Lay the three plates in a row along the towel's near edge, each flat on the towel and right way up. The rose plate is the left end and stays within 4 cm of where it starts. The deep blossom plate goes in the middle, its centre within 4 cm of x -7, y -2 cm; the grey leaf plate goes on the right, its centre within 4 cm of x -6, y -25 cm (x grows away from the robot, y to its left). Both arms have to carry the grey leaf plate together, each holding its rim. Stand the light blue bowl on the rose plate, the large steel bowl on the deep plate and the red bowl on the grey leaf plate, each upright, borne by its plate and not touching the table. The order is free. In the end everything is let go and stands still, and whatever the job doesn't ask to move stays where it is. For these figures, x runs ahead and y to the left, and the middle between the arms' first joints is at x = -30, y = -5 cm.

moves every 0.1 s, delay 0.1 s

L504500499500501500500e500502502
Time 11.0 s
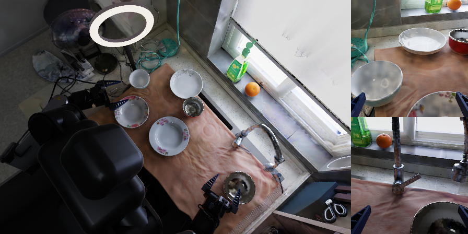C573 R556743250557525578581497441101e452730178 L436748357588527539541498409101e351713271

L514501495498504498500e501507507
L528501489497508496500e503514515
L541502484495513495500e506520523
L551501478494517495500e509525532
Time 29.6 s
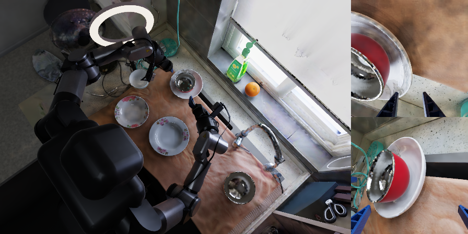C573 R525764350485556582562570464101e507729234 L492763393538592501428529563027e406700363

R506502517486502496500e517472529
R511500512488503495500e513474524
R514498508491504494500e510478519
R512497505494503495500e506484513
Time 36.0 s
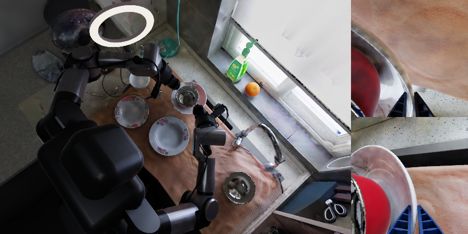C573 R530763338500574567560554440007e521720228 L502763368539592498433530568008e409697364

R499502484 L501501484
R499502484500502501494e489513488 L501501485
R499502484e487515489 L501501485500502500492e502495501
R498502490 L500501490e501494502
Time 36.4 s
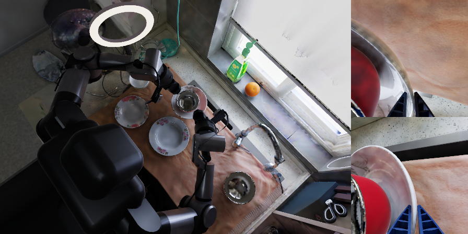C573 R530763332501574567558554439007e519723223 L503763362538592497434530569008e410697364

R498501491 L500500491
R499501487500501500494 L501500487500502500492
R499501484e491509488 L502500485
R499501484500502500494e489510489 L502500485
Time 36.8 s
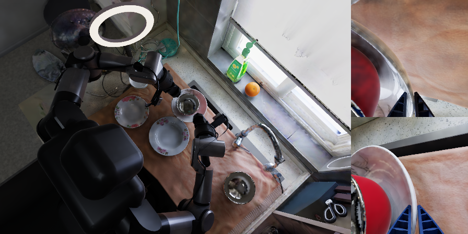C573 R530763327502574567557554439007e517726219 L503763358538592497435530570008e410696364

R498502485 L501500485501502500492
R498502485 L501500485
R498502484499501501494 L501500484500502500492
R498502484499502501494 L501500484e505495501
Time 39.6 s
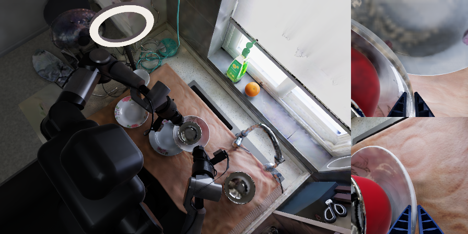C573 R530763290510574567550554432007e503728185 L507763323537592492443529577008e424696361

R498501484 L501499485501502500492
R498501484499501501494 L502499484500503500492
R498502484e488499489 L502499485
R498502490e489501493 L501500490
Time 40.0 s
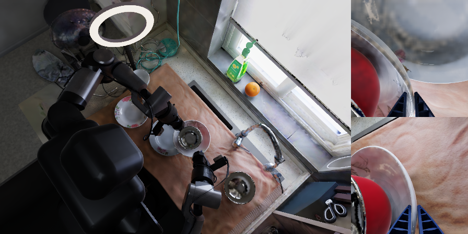C573 R530763284511574566549554431007e500727179 L507763317537593492445529578008e428694360

R497502490500502501494 L501500490500502499492
R497502486 L501499487e509493498
R497502484 L501499484e512491497
R498502484500501501494 L502499484501502500492
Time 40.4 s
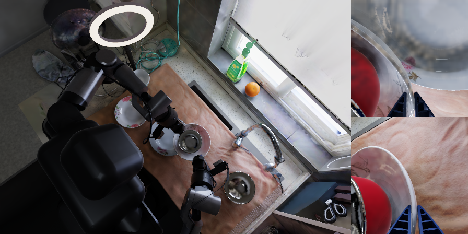C573 R530763279512574566548554431007e496726176 L508763313537592491446530579008e431694359

R497502484 L502499484
R497502484500502501494 L501499484500502500492
R497502484 L502499485
R497502484 L502499485500502500492
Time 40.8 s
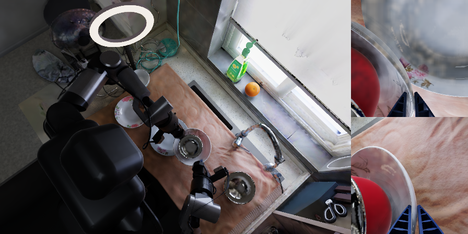C573 R530763273514574566546554430007e492724171 L508763307537592491447529580008e435693357

R497502489 L501499489e508491498
R497502489499501501494 L501499489e509490498
R497501487 L502499488500502500492
R497501484500502501494 L502499485
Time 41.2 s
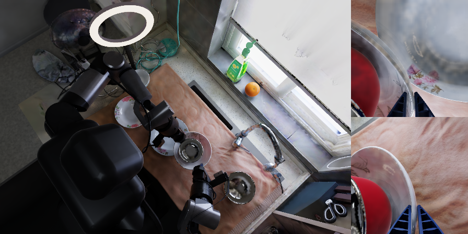C573 R530763268514574566545554429007e489721167 L509763303537593490448529581008e438692356

R497502484 L502499485500502500492
R497502484 L502500485
R497502484500501501494 L502500485500502500492
R497501484499502500494 L502499485e511492494
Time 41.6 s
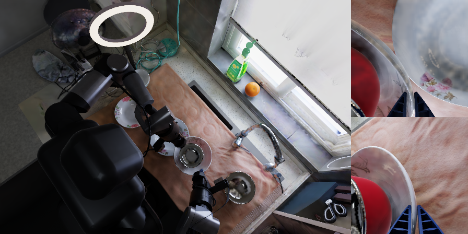C573 R530763262515574566544554429007e485718162 L509763297536593489450529582008e442692353

R497501484 L502499485500502499492e512490494
R497501490 L502499490
R497503490 L501500490
R497503487500501501494 L501500487
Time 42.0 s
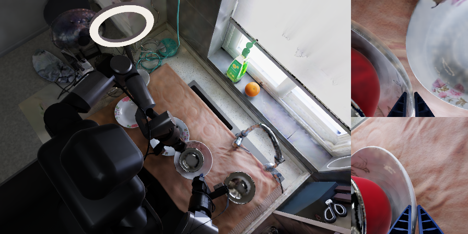C573 R530763257517574565543554428007e481715159 L510763293537592489452529582008e446690351

R497503484 L502500484500502500492
R497503484500502502494 L502500484e512494492
R497503484 L502500485500502500492e512492492
R497503484500502501494 L502500485
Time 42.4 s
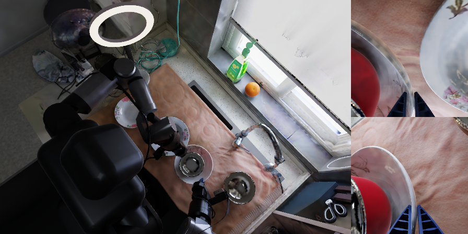C573 R530763252518574565542554427007e476712156 L510763287536592489453529583008e449690348

R497503484 L502501484500502500492
R497503484500502501494 L502501484
R497503490 L501500490
R497507492 L501504492
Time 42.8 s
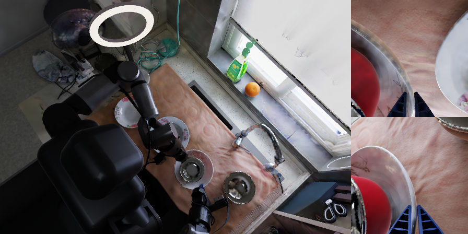C573 R530763246519574564541554426007e472709154 L511764282536592488454529584008e453689345

R497510491 L501508491499501500492e506498494
R496512489500501502494 L501510489e506499493
R496511491 L501508491500502500492
R496511492 L501508492
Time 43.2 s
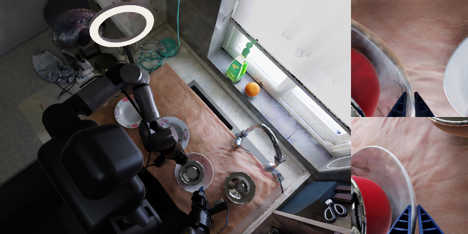C573 R530766243520574565541554426007e469708154 L512767279536592487455529584008e455689342

R496510492500502502494 L500507492
R496510493 L500507493
R496509494 L500506493
R496508494 L500505494
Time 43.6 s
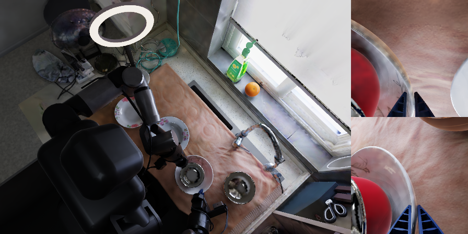C573 R530769240521574564539554426007e467708154 L512770276536592487456529585008e456691340

R495508494 L500505494
R495508494 L500505494500501500492
R496508496 L500505496
R496507498 L500505498
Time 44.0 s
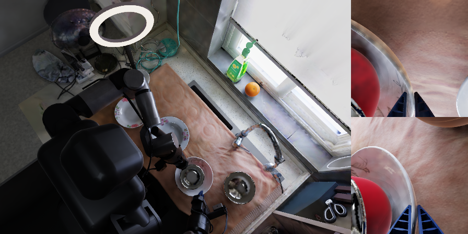C573 R530771238521574564539554426007e465708154 L512772275536592487456529585008e457692339

R496507499 L500504499
R496507500 L500504499
R496507499 L500504499
R496507499 L500504499
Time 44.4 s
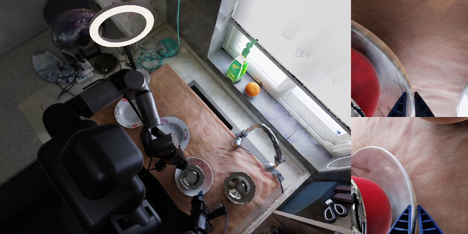C573 R530773238521574564539554426007e465708154 L512773275536592487456529585008e457693339

R496507499 L500504499
R496507499 L501504499
R497507499 L501504499
R497507499 L500504499
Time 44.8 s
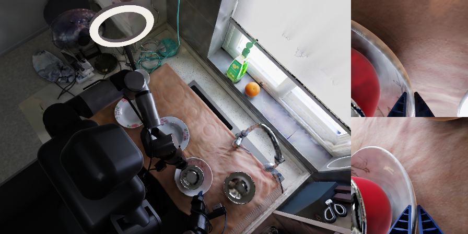C573 R530774238521574564539554426007e465709154 L512775275536593487457529585008e456694338

R496507499 L500505499
R496507499 L500504499
R496505500 L500502499
R496503500
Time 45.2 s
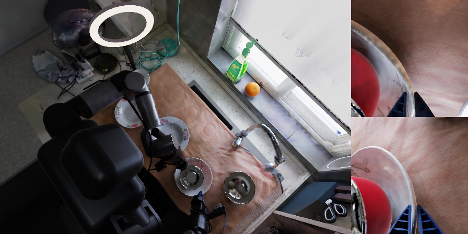C573 R530776238521574564539554426007e465709155 L512776274536592487457529585008e456695338

R496503499
R496503499
R496503499
R496503499
R496503499
R496503499
R496503499499500501515 L500500499499500500514
R496503499499500501515 L500500499499500500513
R497503499499500501512 L500500499500500500511
R499503496
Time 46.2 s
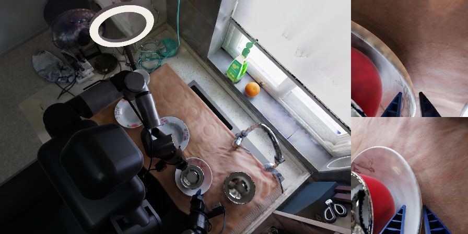C573 R529776239520573565539555426020e465709155 L512776274536592487457529585019e456695338

R499503497
R500502498
R500502498
R499497495 L498495501
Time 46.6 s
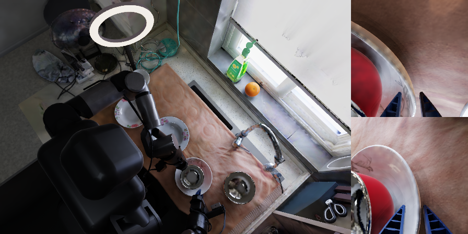C573 R529776239520574564539554426021e465709155 L512777274536592487457529585020e456695338

R498492492 L496490501
R496485487 L493481502
R495481483 L491476503
R494479480500500500520 L490472504500501500479
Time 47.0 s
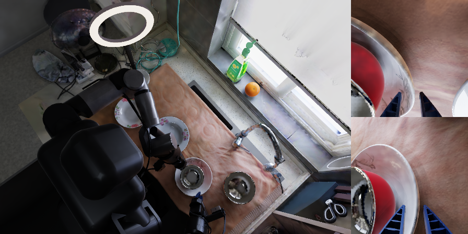C573 R528772235520574564538555426021e463705153 L510772275536593487456529585020e456693340

R494478479500500500520 L490472504500501500479
R497487486499500500511 L495482502500500499491
R500496495 L498494500
hold
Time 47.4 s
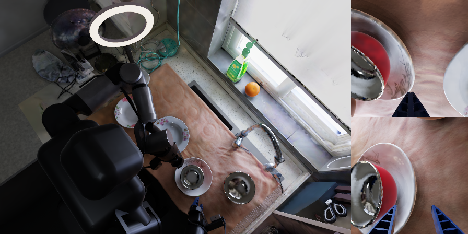C573 R526766229520574564538555425040e458699150 L507763276536592487457529585000e455688343

hold
hold
L501501506501500501500e499499501
L505505518503499504500e498497503
L510509535506496507500e498495504
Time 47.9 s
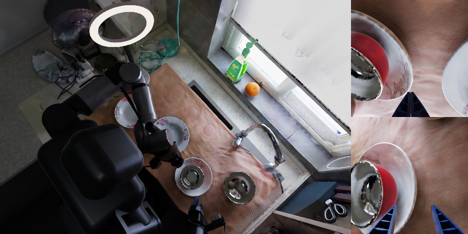C573 R526766229520574564538555425040e459699150 L507764278535593488457528586000e455687343

L513509549507495509500e497492506
L513507558506494511500e495490507
L512503562504493512500e495489508
L510499560502492511500e495489508
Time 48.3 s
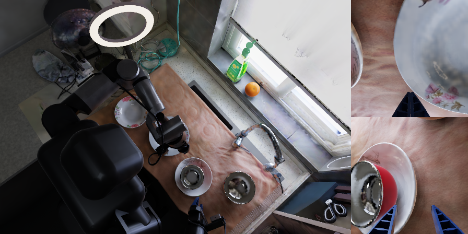C573 R526766229520574564538554425040e459699150 L511767297521598497449513585000e453684345

L508495555499492510500e494490507
L507492548496493508500e495490507
L507490540495494506500e495491506
L506491529496496503500e497493504
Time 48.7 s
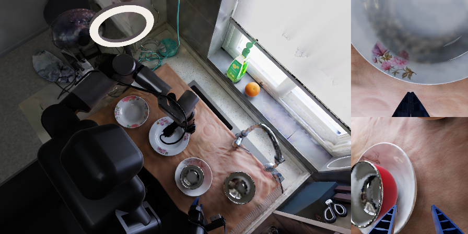C573 R526766229520574564538554425040e459699150 L513766318507600496440507580000e451681348

L504493516497497501500e498496502
L502496506e499498501
L502498501
hold
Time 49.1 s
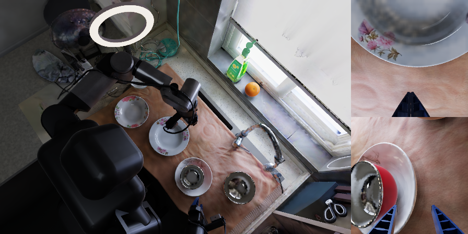C573 R526766229520574564538554425040e459699150 L515764325505600493437509577000e450679349

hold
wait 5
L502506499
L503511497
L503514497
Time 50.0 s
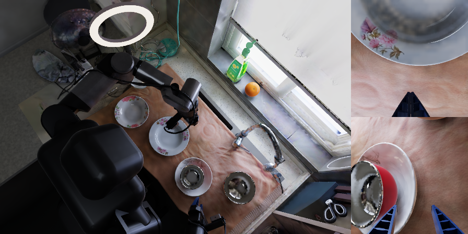C573 R526766229520574564538554425040e459699150 L516764324506600493437509577000e451680348

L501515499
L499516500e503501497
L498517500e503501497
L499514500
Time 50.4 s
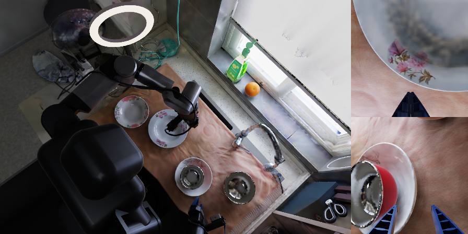C573 R526766229520574564538554425040e459699150 L516770323506600493437509577000e452682347

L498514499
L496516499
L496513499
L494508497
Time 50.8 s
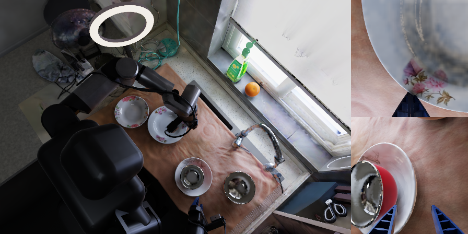C573 R526766229520574564538554425040e459699150 L516775323506600493438509578000e452683346

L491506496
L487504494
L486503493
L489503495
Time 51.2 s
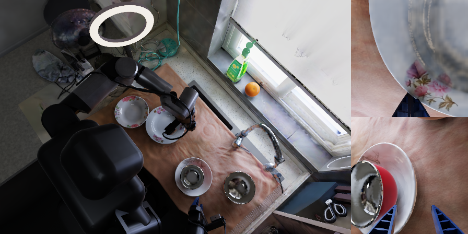C573 R526766229520574564538554425040e459699150 L513776320506600493437509577000e451684347

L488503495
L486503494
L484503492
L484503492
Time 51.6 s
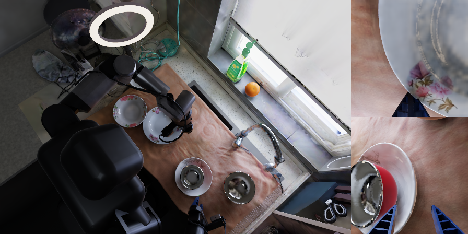C573 R526766229520574564538554425040e459699150 L509776318507600493437510577000e450683349

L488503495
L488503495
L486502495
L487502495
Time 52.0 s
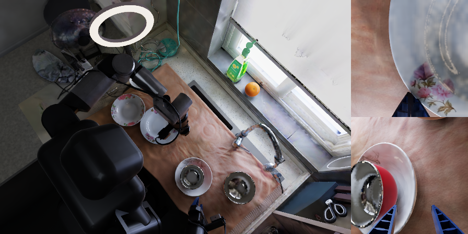C573 R526766229520574564538554425040e459699150 L505776315507600493437510577000e449682350

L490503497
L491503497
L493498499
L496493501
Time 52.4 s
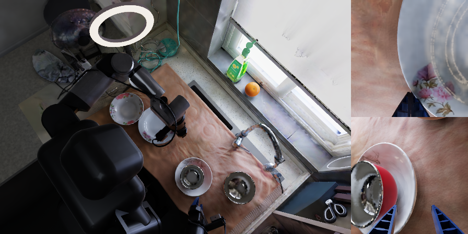C573 R526766229520574564538554425040e459699150 L503776313506600493438510577000e448681351

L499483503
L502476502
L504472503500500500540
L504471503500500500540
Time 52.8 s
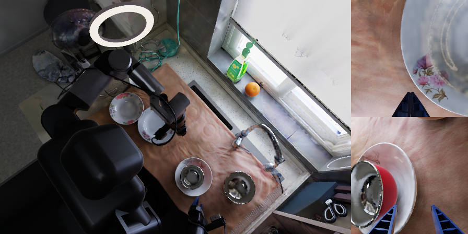C573 R526766229520574564538554425040e459699150 L502769314505600493437509577005e447678352

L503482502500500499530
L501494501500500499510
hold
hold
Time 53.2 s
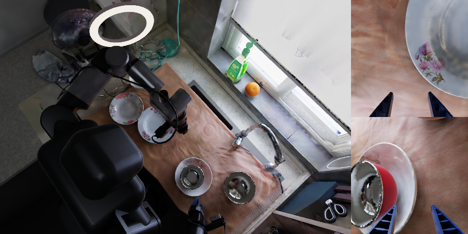C573 R526766229520574564538554425040e459699150 L503763314506600493437509577039e446674353

hold
L493502511500495503500e495500504
L475505539497483509500e480499514
L452507567493467516500e461498525
L435505581489457520500e448497529
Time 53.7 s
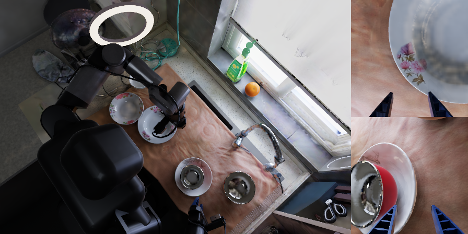C573 R526766229520574564538554425040e459699150 L496764324499599489425506566039e441674356

L430500573487456518500e444496525
L439496557489461513500e449495518
L460496534492474508500e466496510
L483498514496489503500e487499503
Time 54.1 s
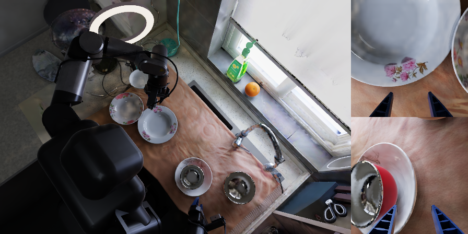C573 R526766229520574564538554425040e459699150 L472764350488594469401493516039e422672365

L496500503
hold
hold
hold
L502505499500500500460
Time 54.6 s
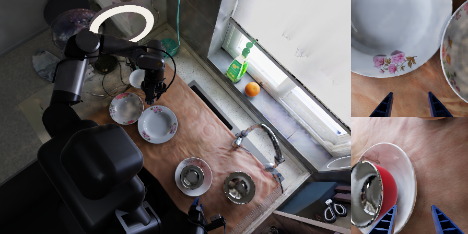C573 R526766229520574564538554425040e459699150 L469763352489594467401492510039e419672366

L505511499500500500460
L506512498500500501474
L503513499500500501494
L502514499
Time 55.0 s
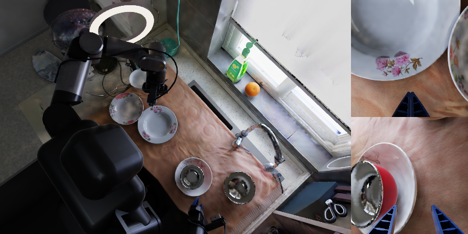C573 R526766229520574564538554425040e459699150 L471767351489593466401492510000e421674365

L501516499e507502498
L501514499e507500498
L501512499
L501513498
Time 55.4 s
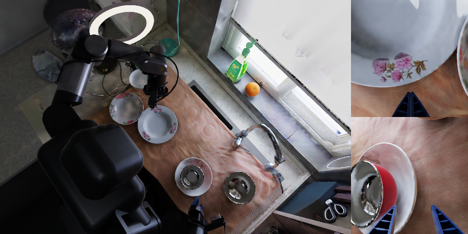C573 R526766229520574564538554425040e459699150 L471773351488593466401491510000e423676365

L500512497
L500508495
L502504493
L502502488
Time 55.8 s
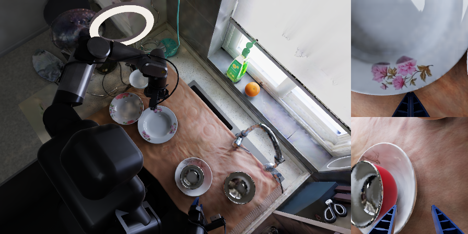C573 R526766229520574564538554425040e459699150 L472776349488593466401491510000e424677364

L501501486
L501500488
L502500488
L503500486
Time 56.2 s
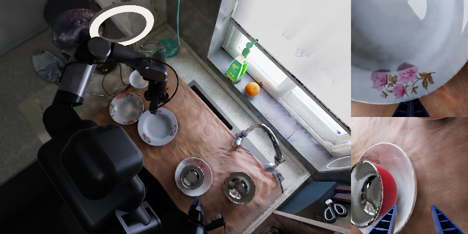C573 R526766229520574564538554425040e459699150 L472777345488593466401491509000e425677364

L503499483
L503499484
L503499484
L502499490
